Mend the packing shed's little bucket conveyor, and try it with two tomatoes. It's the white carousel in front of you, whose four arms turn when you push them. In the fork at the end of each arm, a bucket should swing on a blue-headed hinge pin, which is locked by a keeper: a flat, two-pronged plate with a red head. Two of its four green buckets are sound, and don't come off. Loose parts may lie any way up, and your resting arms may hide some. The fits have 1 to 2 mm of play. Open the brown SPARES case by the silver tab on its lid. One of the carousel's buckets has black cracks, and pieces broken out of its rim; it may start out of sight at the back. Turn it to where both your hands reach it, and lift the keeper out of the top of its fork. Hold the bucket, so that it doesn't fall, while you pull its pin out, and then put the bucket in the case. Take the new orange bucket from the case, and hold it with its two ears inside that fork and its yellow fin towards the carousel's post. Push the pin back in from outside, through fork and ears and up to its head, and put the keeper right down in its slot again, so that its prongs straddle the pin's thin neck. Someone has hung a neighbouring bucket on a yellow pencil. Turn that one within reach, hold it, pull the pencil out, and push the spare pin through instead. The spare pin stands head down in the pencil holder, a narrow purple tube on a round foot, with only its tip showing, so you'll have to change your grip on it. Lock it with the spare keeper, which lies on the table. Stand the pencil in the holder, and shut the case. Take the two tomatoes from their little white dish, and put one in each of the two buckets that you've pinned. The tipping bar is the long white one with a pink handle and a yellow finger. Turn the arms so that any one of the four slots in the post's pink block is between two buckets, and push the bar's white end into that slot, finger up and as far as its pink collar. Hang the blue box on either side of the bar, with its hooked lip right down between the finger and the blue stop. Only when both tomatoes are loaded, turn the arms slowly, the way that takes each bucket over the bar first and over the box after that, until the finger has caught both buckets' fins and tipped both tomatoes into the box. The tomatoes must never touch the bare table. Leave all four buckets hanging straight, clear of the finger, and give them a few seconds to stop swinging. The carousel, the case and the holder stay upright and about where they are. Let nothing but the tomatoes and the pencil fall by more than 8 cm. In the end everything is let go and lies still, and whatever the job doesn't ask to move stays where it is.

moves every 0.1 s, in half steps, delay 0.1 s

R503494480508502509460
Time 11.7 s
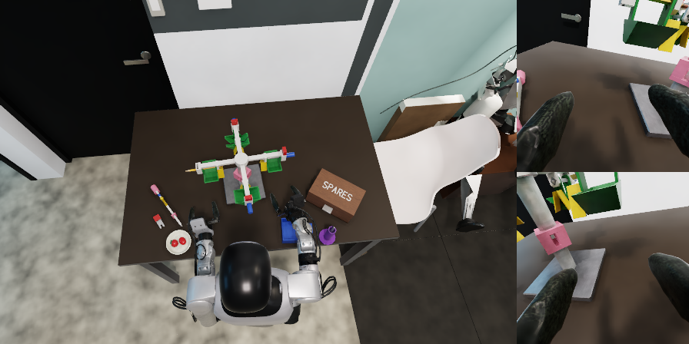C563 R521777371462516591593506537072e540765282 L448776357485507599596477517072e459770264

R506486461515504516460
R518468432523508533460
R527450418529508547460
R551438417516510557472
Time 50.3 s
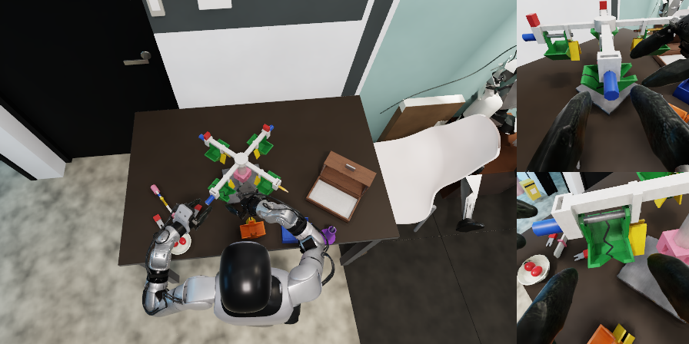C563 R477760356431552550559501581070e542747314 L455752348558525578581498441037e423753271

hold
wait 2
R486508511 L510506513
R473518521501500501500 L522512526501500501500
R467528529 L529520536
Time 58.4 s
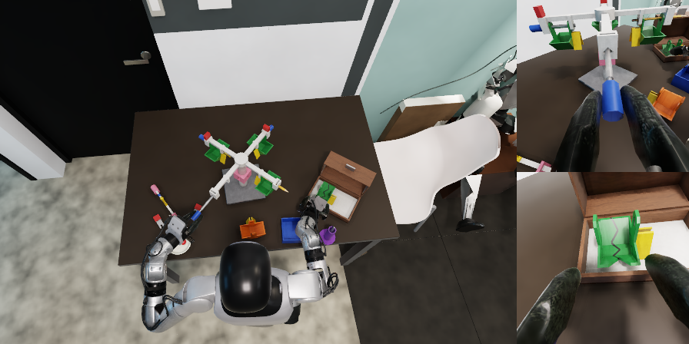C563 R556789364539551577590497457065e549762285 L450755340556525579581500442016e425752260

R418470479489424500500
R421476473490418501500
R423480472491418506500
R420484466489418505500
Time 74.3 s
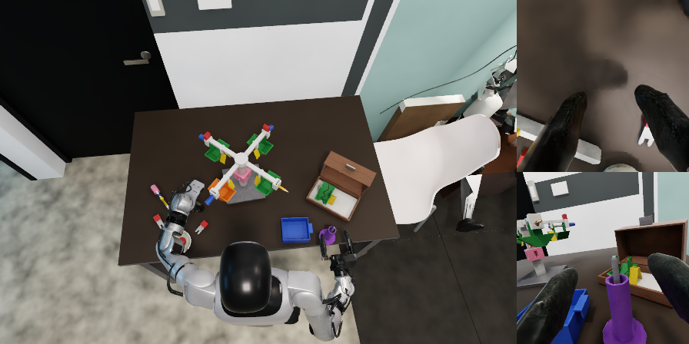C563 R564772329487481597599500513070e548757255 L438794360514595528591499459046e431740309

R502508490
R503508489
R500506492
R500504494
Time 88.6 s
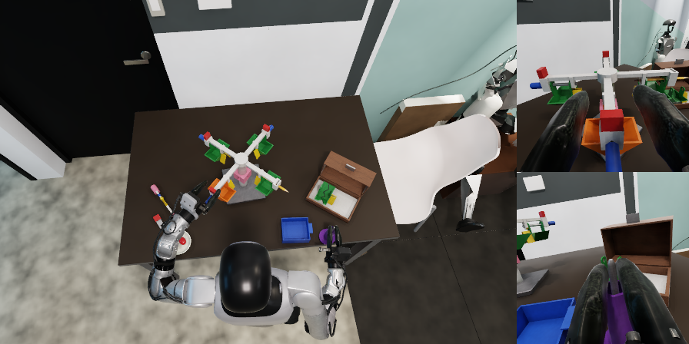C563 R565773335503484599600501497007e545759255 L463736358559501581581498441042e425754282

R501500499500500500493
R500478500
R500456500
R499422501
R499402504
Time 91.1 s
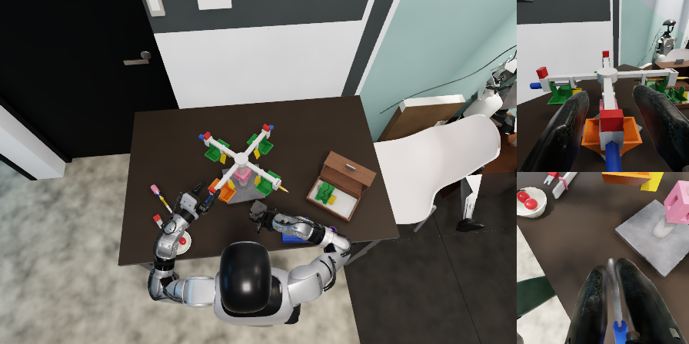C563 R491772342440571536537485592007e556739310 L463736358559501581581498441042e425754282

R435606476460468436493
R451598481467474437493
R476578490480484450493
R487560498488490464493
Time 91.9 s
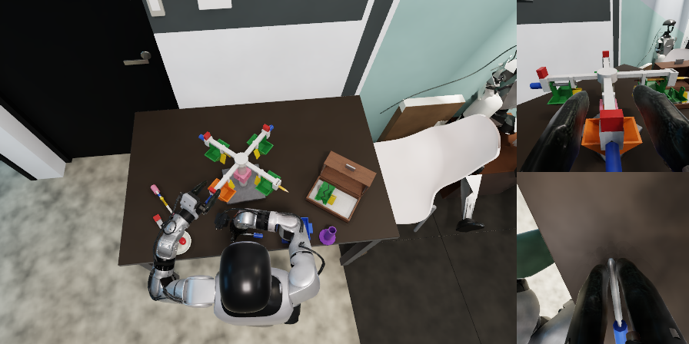C563 R479797334476597499509503599007e523736323 L463736358559501581581498441042e425754282

R491510511
R491500511
R493496510
R491494508
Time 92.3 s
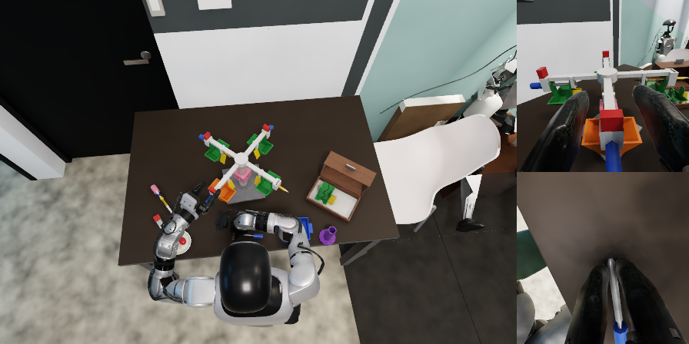C563 R479800334477597499509503600007e522737322 L463736358559501581581498441042e425754282

R491492508
R491492508
R493492507
R494494506
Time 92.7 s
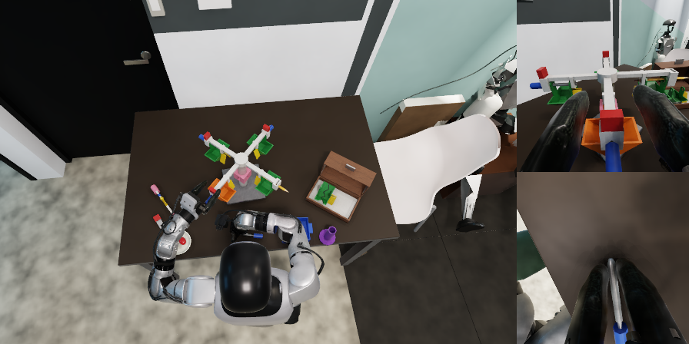C563 R478800334477597500509503600008e522737322 L463736358559501581581498441042e425754282

R496494504
R499496504
hold
hold
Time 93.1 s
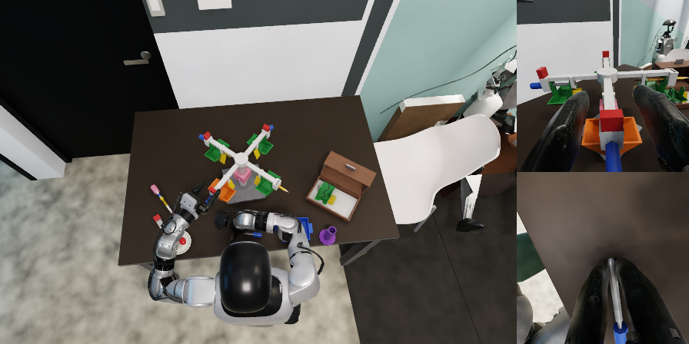C563 R478800335476597501509502600008e522737322 L463736358559501581581498441042e425754282

hold
hold
R501500499500502500523 L500500500500500500529
R501498499500502500523 L500500500500500500529
R507478499500500500518 L500500500500500500517
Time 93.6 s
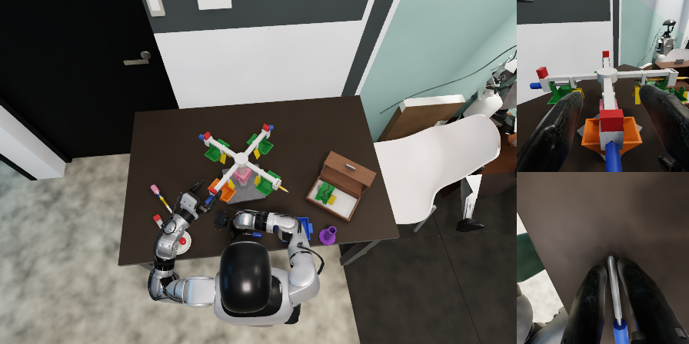C563 R477799335476597501509501600019e522737322 L463736358559501581581498441061e425754282

R513460496
R517452497500504511500
R516456496501508524500
R520460500503516547500 L518494499497504508500
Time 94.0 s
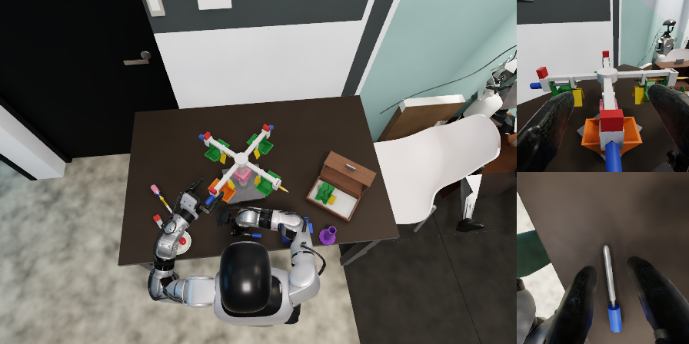C563 R481793336471596503512501599029e530736322 L463736358559501581581498441070e424754283

R518460502505518562500 L537490498493506518500
R515454507507526577500 L574494496494504528500
R510446510510528582500 L598502495495500532500
R512442516511536581500 L610526499487502529500
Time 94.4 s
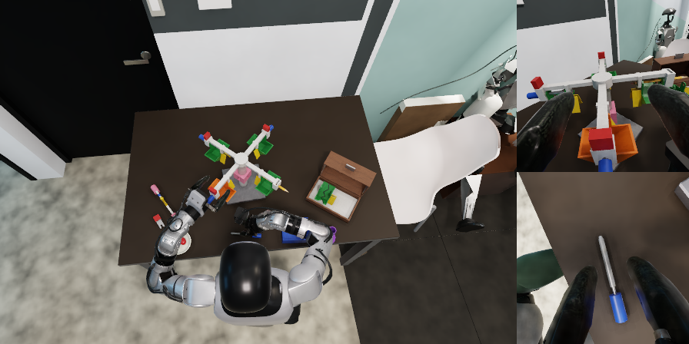C563 R486791336444582509526507596029e548742315 L470732358559506581580508441070e425751289

R518440522511540578500 L610550505477502525500
R524440524510544577500 L603586512459500521500
R532440527507546574500 L599604516450498520500
R540438530504548571500 L583618517445494517500
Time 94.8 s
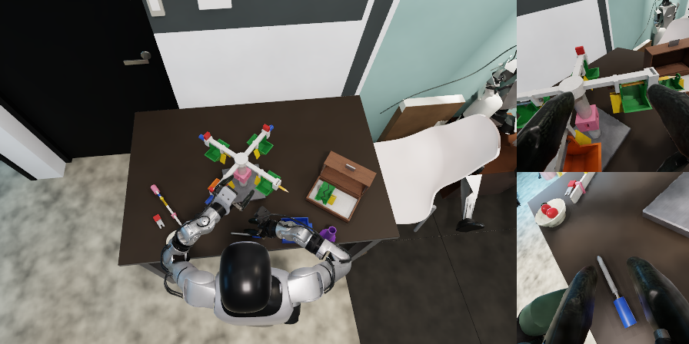C563 R489785338419551529544521587029e560748298 L489737360558522579579510439070e434750305

R548440532500550569500 L570620515447492515500
R553440532496552571500 L545600509460492511500e541508513
R556442529495554569500 L531572506476494509500e521502507
R562442532495554569500 L516538502489498505500
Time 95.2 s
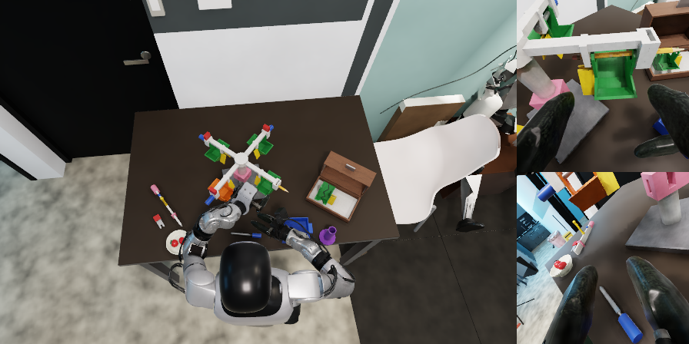C563 R496776343418518554556543571029e561753283 L500756362552547572581499442070e446753311

R563444531493554568500 L513514499
R565446529493554568500 L508500500
R565450527492552569500 L506496500
R562450527490550571500 L507496499
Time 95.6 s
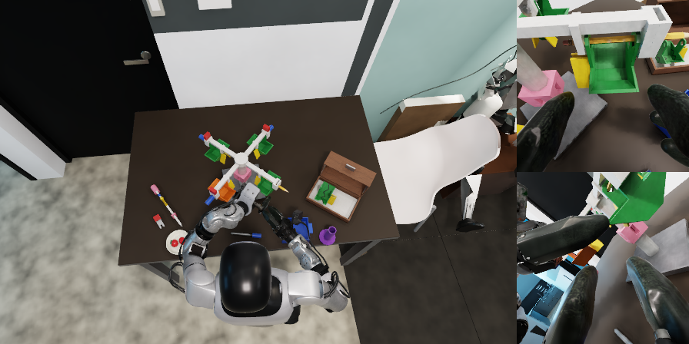C563 R505766349438491578554568550029e556758274 L501760362550550570582499443070e447753311

R560454525490548571500 L507496499
R553460521490546568500 L507496499
R549466516490544562500 L504498499
R537476509491536548500
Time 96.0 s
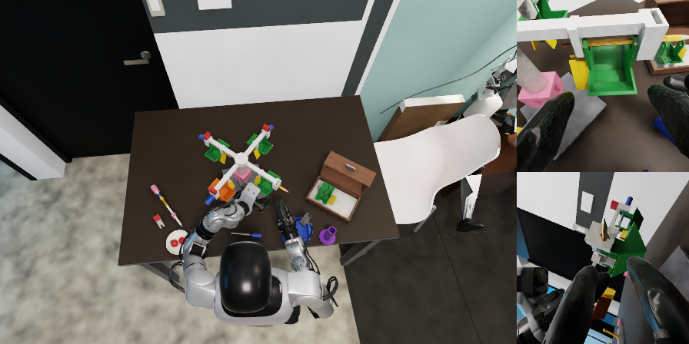C563 R516756356476475594531590532029e546763270 L502759362551550570582499442070e447752311

R525482503494526534500
R511494497495514518500 Le491494503
R501500496497504508500 Le491494503
R496502493
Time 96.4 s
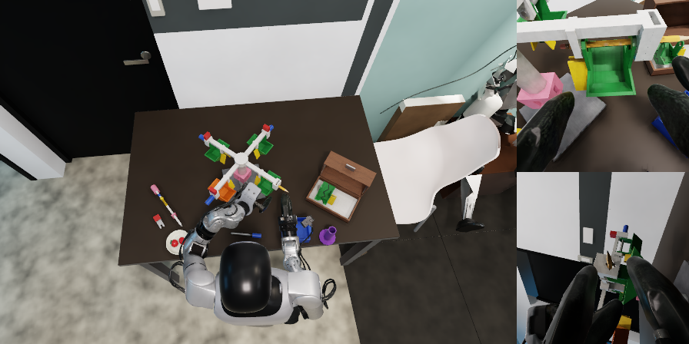C563 R520753358491475596522594527029e541765270 L502759362551550570581499442070e447752311

R493502493
R493502493
R493502493
R492502494
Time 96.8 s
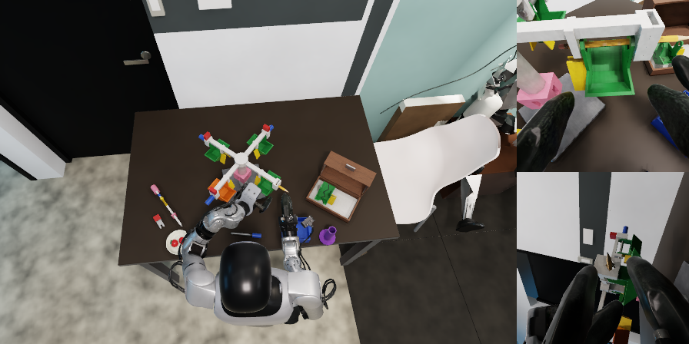C563 R520753357491475596521594527029e541765269 L502759362551550570581499442070e446752311

R493502496
R496502499
hold
hold
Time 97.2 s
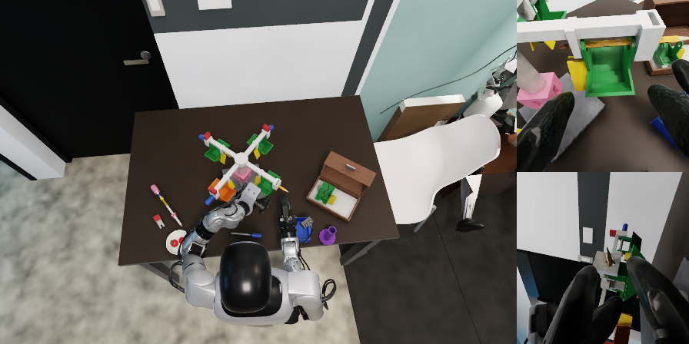C563 R519753357490475596521594526029e540765269 L502759362551550570581498442070e446752311

hold
R494496517501498501500 L510510513
R489494535 L519520526
R489494546 L523526536504498501500
R496496545 L523526536
R501500530 L515516524
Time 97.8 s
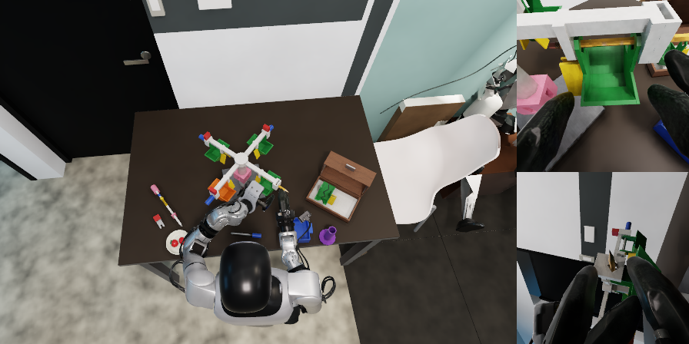C563 R517752362489474596520594528029e540765274 L505763365551550570581498442070e447751312

R503502514 L507506513
R503502506 L501498504
R501498504 L503496503
L503496503
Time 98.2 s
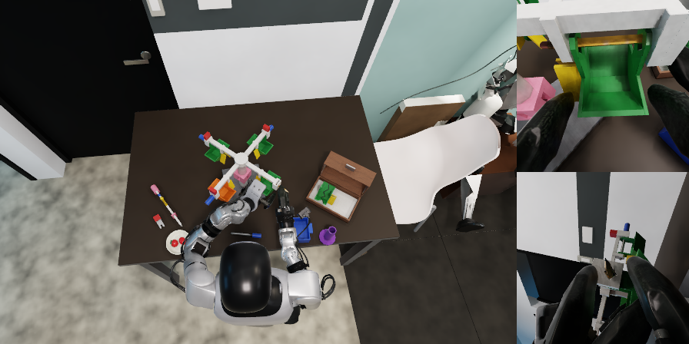C563 R517752365489475596520594527029e539766277 L506765367550550570582499442070e448751312

L501496501
L501496501
L501496501
hold
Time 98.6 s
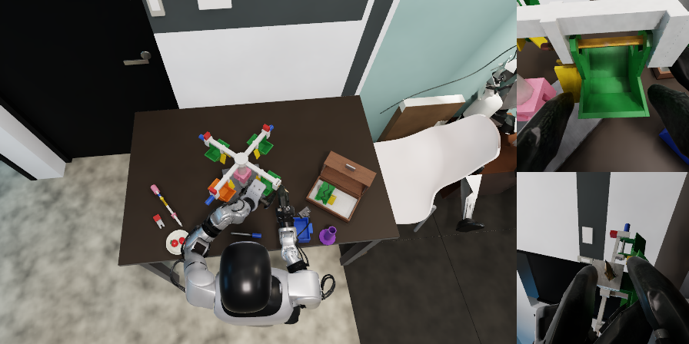C563 R517752365490475596520594527029e539766277 L506765368550550571582499442070e449751312

hold
hold
hold
R500500500501500501470 L501498499500500500460
R500500500501500501470 L500498500500500500460
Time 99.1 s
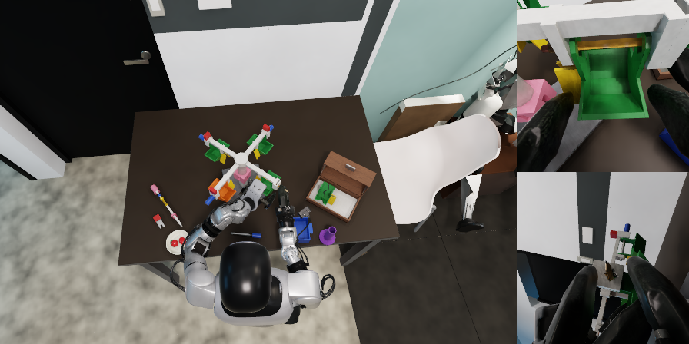C563 R517752365490475596520594527023e539766277 L506764368550550571582499442064e449751312

R500500500501500501483 L500500500500500500460
R501504499499500499493 L501500499500502500460
R501504499499500499493 L500500500500500500460
R500502500500500500493 L500500500500500500460
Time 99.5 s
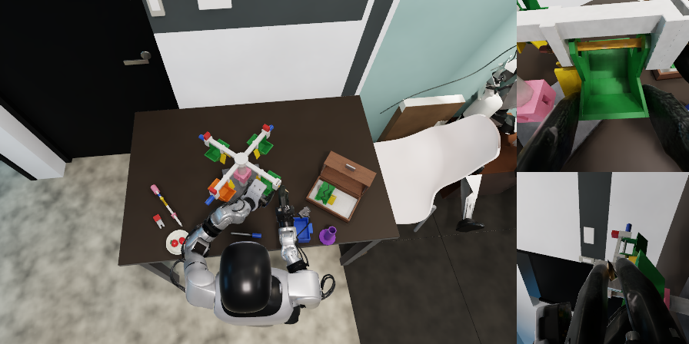C563 R517751365490474596519594528007e539766277 L506764368550549571582499442052e449751313

R517502486
R534504475
R550502463
R557500459
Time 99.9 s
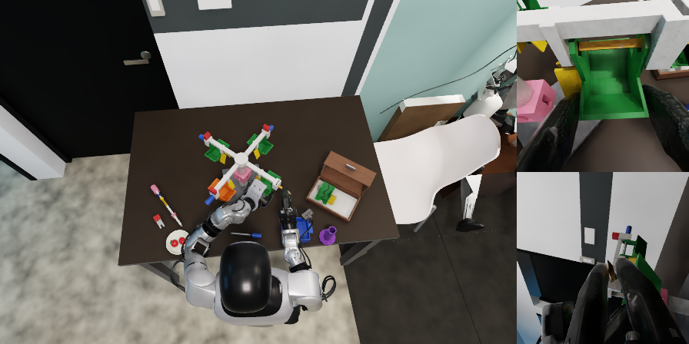C563 R520751363489473596520594528007e541765274 L506764368550550571582500442052e449751313

R563498456
R566496456
R563498459
R566496459
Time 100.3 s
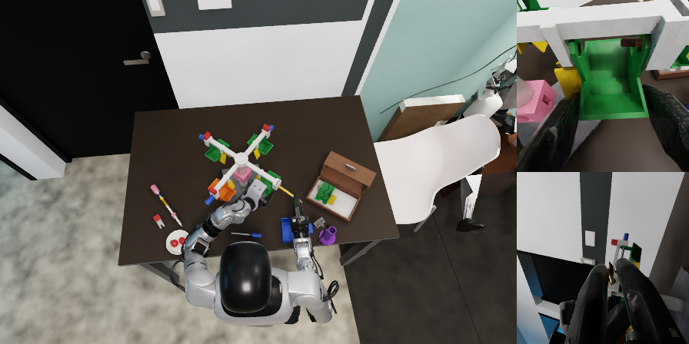C563 R530752355489474596519594528007e548761266 L506764368550549571582500442052e449751313

R567494457500502497493
R566490456502500493493
R560480453502496468493e528456454
R557472453502492445493e533446454
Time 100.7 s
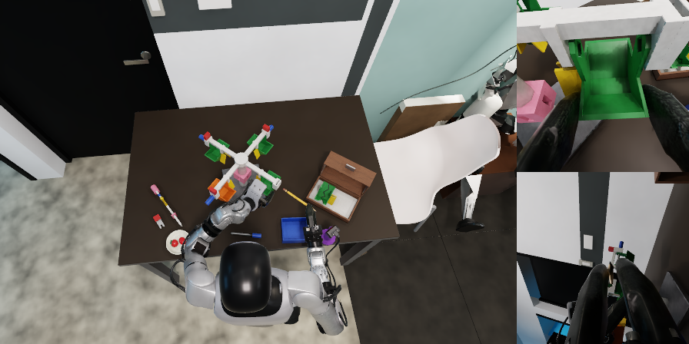C563 R541753347488477597522594525007e554755258 L506764368550549571582500442052e449751313

R557466453501488424493
R556464451500484417493
R557466450501486415493
R557468450503486414493e522428471
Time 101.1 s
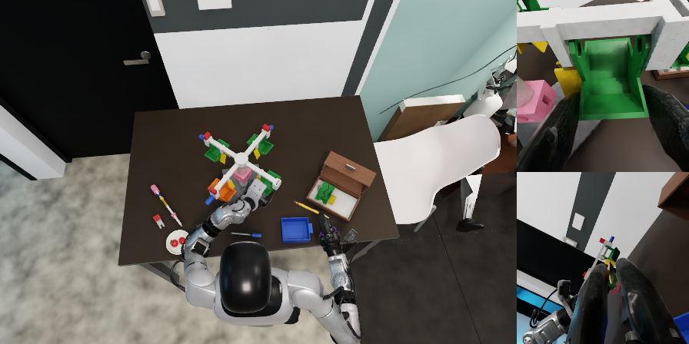C563 R550751339473487595556578527007e561743251 L506764368550549571582500442052e449751313

R557474453507488412493e509442475
R556480451509488411493
R557488450510488412493
R560494447510488412493
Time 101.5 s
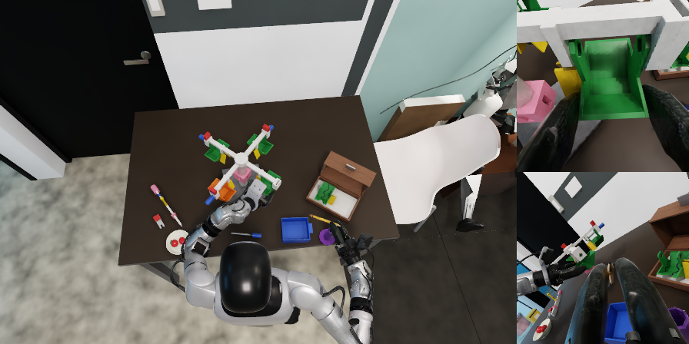C563 R560750330462501592584542534007e563733246 L506764368550549571582500442052e449751313

R556504451506488425493
R549510456500490436493
R532506472499496462493
R520500486499500479493
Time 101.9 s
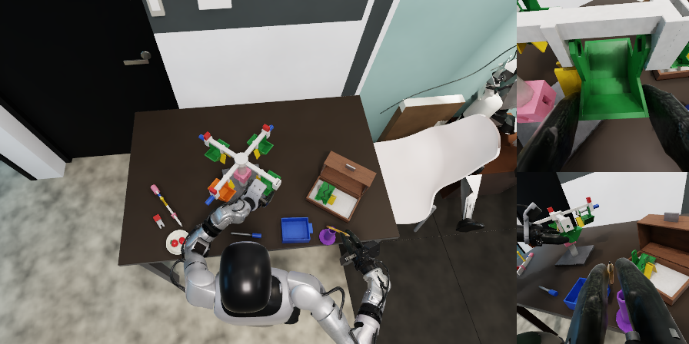C563 R568752322458515590591506541007e563730245 L506764368550549571582500442052e449751313

R511494495500500492493
R511494497
R511492497
R509492497
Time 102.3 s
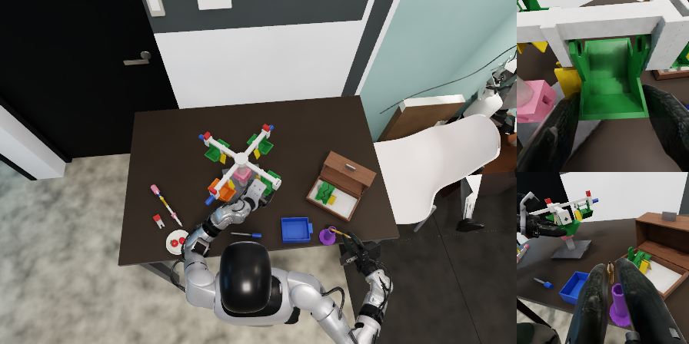C563 R569753321459517589591502542007e562730244 L506764368550549571582500442052e449751313

R509494497
R504496499
R503498500
hold
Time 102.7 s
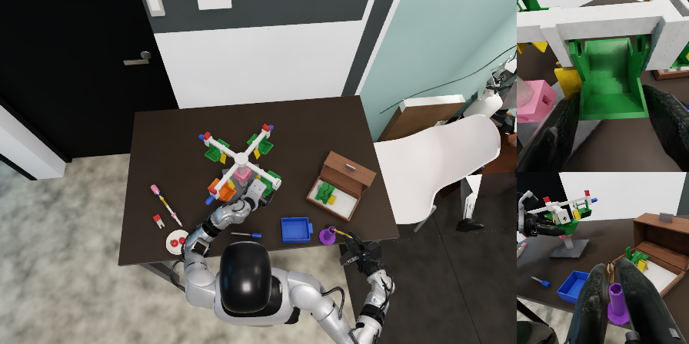C563 R570752321459518590591501541007e563729244 L506764368550549571582500442052e449751313

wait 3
R497500506489504494493
R493498513476506487493
R488498520469506483493
R488498522471506481493
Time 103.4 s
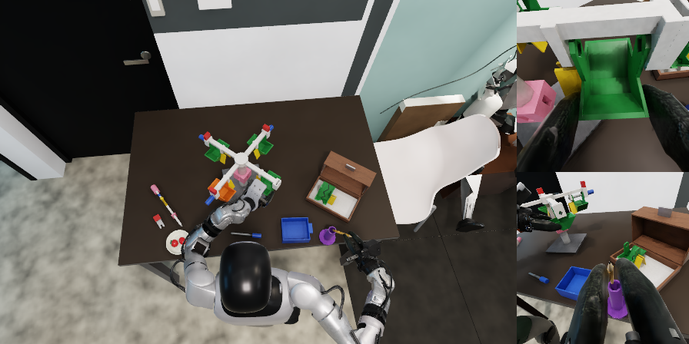C563 R569752322462528588592500540007e564724244 L506764368550549571582500442052e449751313

R491506522475504485493
R493516521478504488493
R495524521482504493493
R497528520482504493493
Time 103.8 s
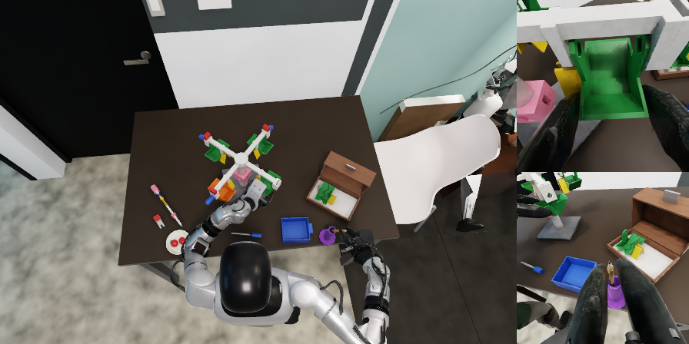C563 R567753325466544583592497539007e566717247 L506764368550549571582500442052e449751313

R497536520483502494493
R497542517482502493493
R498548516483502494493
R501552513482504493493
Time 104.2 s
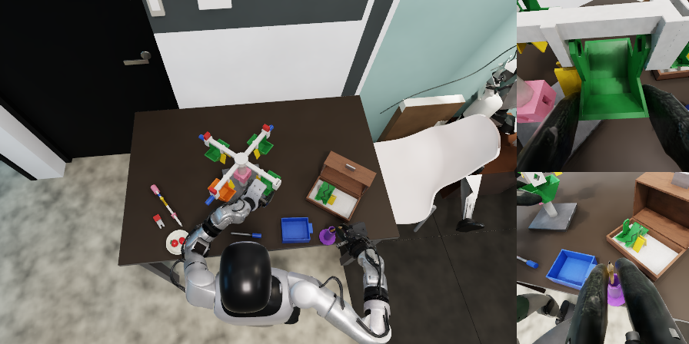C563 R566759328468554578592498539007e569715252 L506764368550549571582500442052e449751313

R503560509483504494493
R504566507483504494493
R504566504486502494493
R504562501486502494493
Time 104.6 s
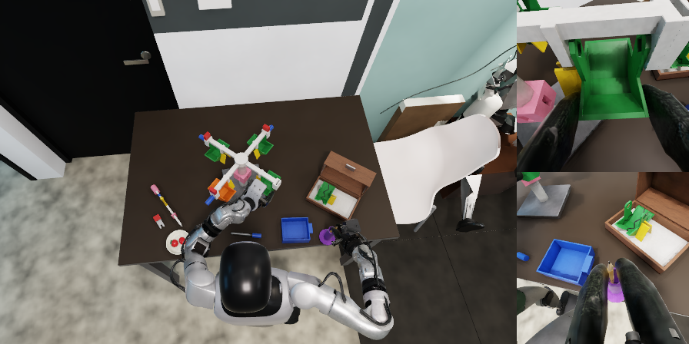C563 R565768330470562573592499539007e572716257 L506764368550549571582500442052e449751313

R506540497490502496493
R506522497494502497493
R504508499
R504506499
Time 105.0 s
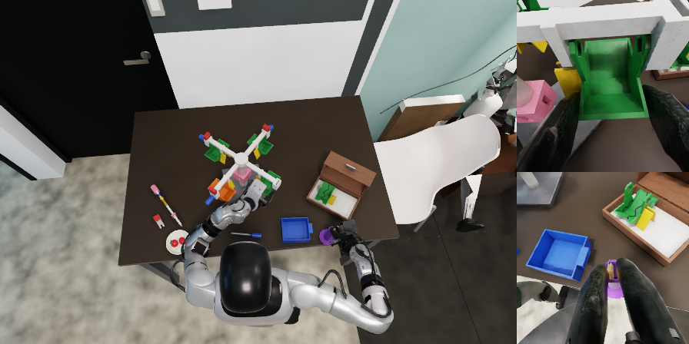C563 R565774330471565570592500538007e573717260 L506764368550549571582500442052e449751313

R503504500
R503504500
R503502500
hold
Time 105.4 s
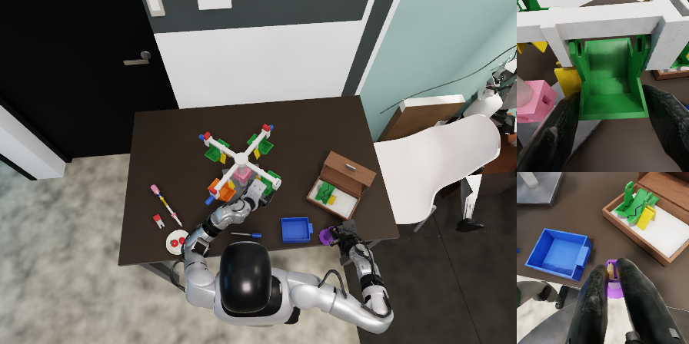C563 R565774330471566570592499538007e573718260 L506764368550549571582500442052e449751313

hold
hold
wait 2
R501500499500500500533
R501498499500500500533
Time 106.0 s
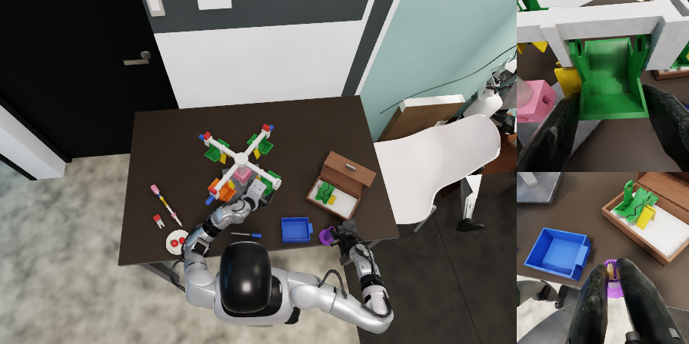C563 R565774330472566570592499538010e573718260 L506764368550549571582500442052e449751313

R506484486501500499525
R510470470501500499507
R509460463
R506454469504494501500
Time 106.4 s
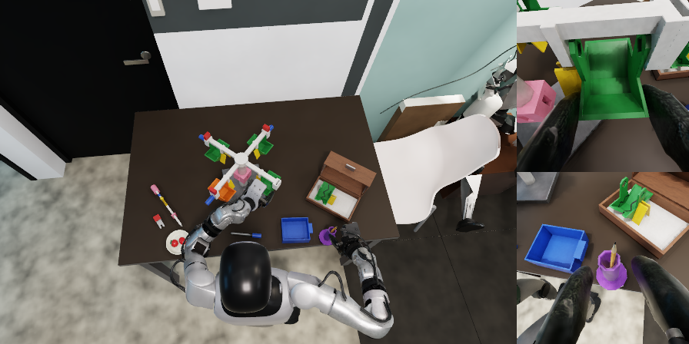C563 R568772326474567570593499537039e572716257 L506764368550549571582500442052e449751313

R481472474507484502500
R458490477508474500500
R415516487518456499500
R387536492524444499500
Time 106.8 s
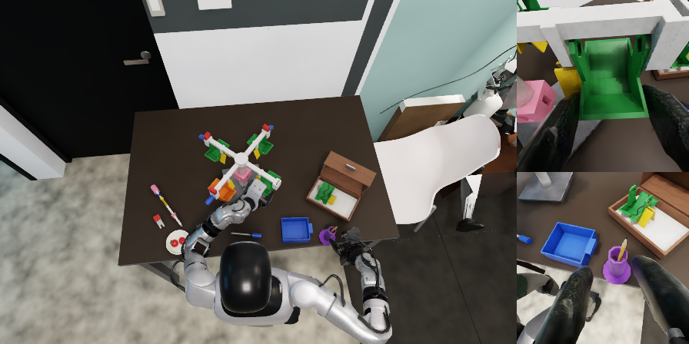C563 R564768322467564570589497545039e570716253 L506764368550549571582500442052e449751313

R363548508525432509500
R354550516520428517500
R355558517500430503500
R360566513483436483500
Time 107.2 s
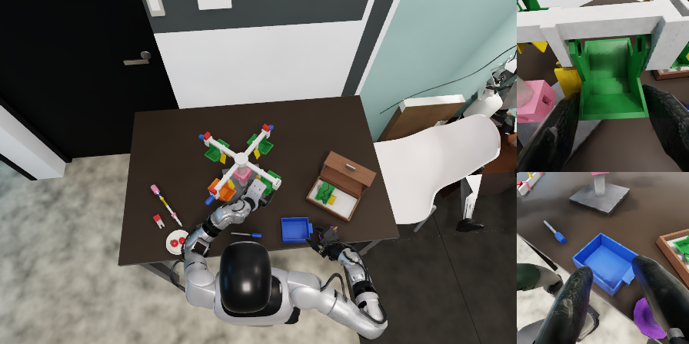C563 R543774328439550561566489575039e572727260 L506764368550549571582500442052e449751313

R360570508478438471500
R361572506478438471500
R376584495471444473500
R390594490464450468500
